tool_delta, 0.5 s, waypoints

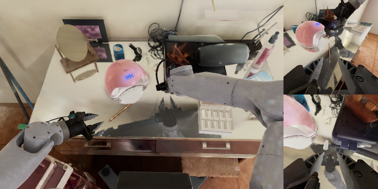R 92 808 555, -10 86 50, 97 -2 23, 33. L -209 788 378, 63 54 55, 66 0 -75, 39. Camera 860, -3 84 54, 100 4 0

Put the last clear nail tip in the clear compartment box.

R512483514497502507499 L500500500500500500501
